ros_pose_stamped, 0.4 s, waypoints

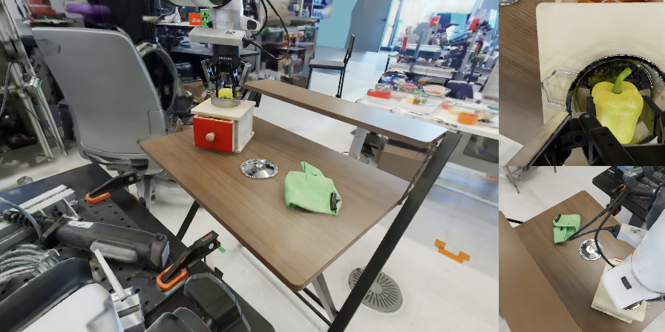R 690 236 140, -1 0 -100, -49 87 0, 48. Camera 184 -369 355, 62 60 -51, 72 -70 4
pose: {position: {x: 0.6896, y: 0.2360, z: 0.1396}, orientation: {x: 0.255, y: -0.967, z: 0.000, w: 0.004}}
gripper: {position: 0.0478}

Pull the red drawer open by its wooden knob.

pose: {position: {x: 0.6830, y: 0.2318, z: 0.2087}, orientation: {x: 0.253, y: -0.967, z: 0.000, w: -0.003}}
gripper: {position: 0.0481}
